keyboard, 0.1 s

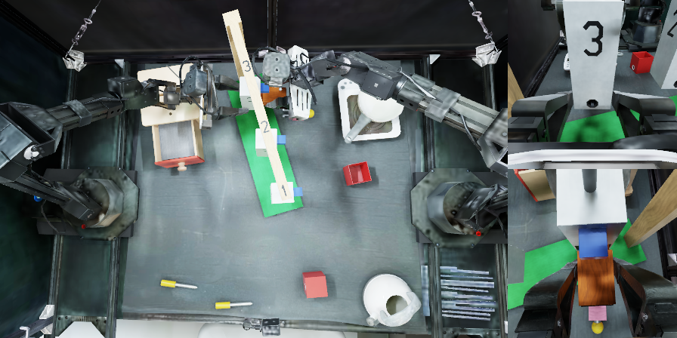R 1 692 252, -69 73 1, 1 0 100, 36. L -62 713 252, 97 24 0, -1 1 -100, 42. Camera 851, -5 99 11, 100 5 0

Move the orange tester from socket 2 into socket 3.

R> a2 s2 x11 L> s1 x11
